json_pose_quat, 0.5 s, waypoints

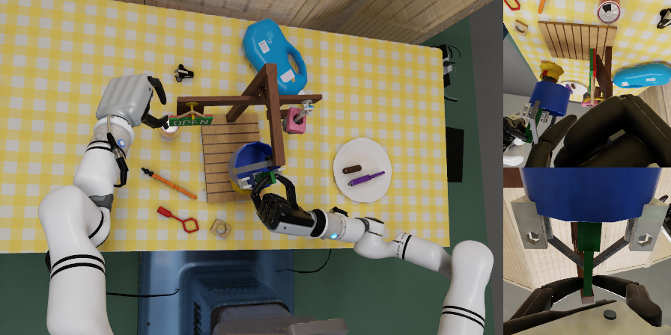R 401 39 348, 93 24 27, -25 97 -1, 7, tips -7 84 130, -5 116 136, -14 89 85, -32 88 81, -51 93 79. L 532 249 309, -3 -72 -69, 99 8 -12, 23, tips 13 73 133, 16 119 139, 20 86 84, 37 87 77, 56 94 73. Camera 347 258 1032, 10 -25 -96, -1 -97 25
{"right": {"position": [0.401, 0.039, 0.348], "rotation": [0.792, -0.080, 0.598, 0.097], "gripper": 0.007, "thumb": [-0.007, 0.084, 0.130], "index": [-0.005, 0.116, 0.136], "middle": [-0.014, 0.089, 0.085], "ring": [-0.032, 0.088, 0.081], "little": [-0.051, 0.093, 0.079]}, "left": {"position": [0.532, 0.249, 0.309], "rotation": [0.248, 0.607, 0.690, -0.305], "gripper": 0.023, "thumb": [0.013, 0.073, 0.133], "index": [0.016, 0.119, 0.139], "middle": [0.020, 0.086, 0.084], "ring": [0.037, 0.087, 0.077], "little": [0.056, 0.094, 0.073]}}

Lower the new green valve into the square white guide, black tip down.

{"right": {"position": [0.402, 0.039, 0.327], "rotation": [0.791, -0.081, 0.599, 0.095], "gripper": 0.000, "index": [-0.005, 0.117, 0.136]}, "left": {"rotation": [0.247, 0.608, 0.690, -0.305], "gripper": 0.028}}
